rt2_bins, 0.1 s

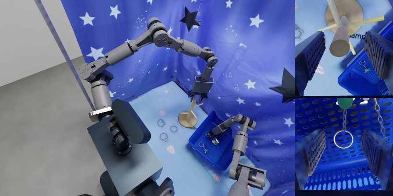R 561 -82 25, 1 17 -99, -100 5 0, 43. L 501 105 268, 0 0 -100, 79 -62 0, 47. Camera -81 -212 1117, 32 48 -82, 83 -56 0

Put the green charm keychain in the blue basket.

0 127 127 134 128 128 128 117 128 128 134 128 128 128 102
